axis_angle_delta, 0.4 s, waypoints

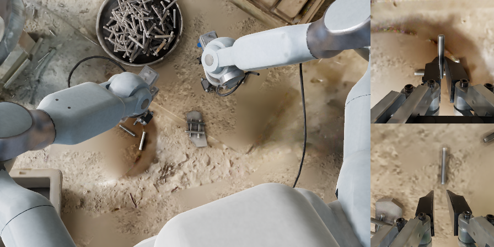R 402 -169 53, -1 0 -100, 3 -100 0, 16. L 400 62 58, 2 1 -100, -81 -59 -2, 7. Camera 106 32 1438, 17 -6 -98, -34 -94 0

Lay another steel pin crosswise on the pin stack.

right position: 4.1 -5.0 -0.5; rotation: 0.01 -0.01 -1.00 36.6; gripper: 1.6
left position: -4.3 -7.8 0.2; rotation: -0.02 0.04 1.00 16.6; gripper: 0.0
